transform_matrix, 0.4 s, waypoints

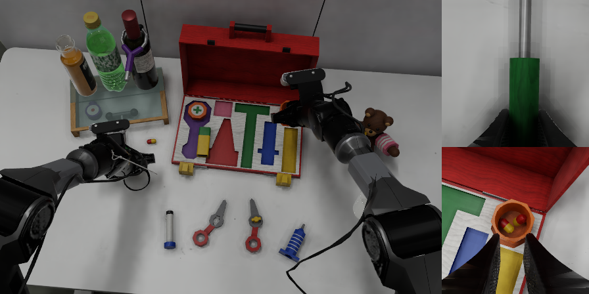R 512 -139 101, 55 18 -82, 30 -95 0, 18. L 370 235 14, 28 7 -96, 27 -96 1, 20. Camera 4 -22 954, 42 4 -91, 10 -99 0
right matrix: 0.779 0.301 0.550 0.512 0.244 -0.954 0.176 -0.139 0.577 -0.003 -0.817 0.101; gripper: 0.018
left matrix: 0.921 0.272 0.278 0.370 0.262 -0.962 0.072 0.235 0.287 0.006 -0.958 0.014; gripper: 0.020

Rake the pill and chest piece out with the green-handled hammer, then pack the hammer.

right matrix: 0.780 0.301 0.549 0.512 0.243 -0.954 0.177 -0.139 0.577 -0.004 -0.817 0.100
left matrix: 0.922 0.276 0.270 0.404 0.264 -0.961 0.079 0.245 0.282 -0.001 -0.960 0.016; gripper: 0.000
